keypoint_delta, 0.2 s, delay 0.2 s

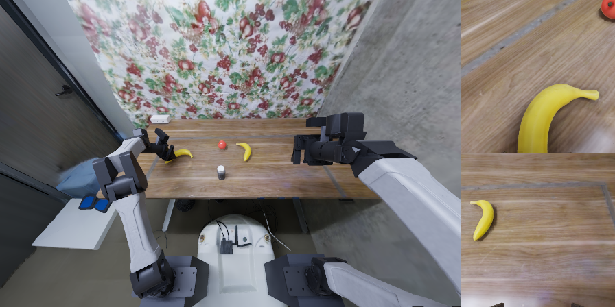R 275 387 329, 1 67 75, 100 0 -1, 74. L -373 580 546, 49 63 60, 73 8 -68, 66. Camera 618, -1 72 69, 100 1 0

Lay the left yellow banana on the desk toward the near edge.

R500500500 L506511512494501507498501498
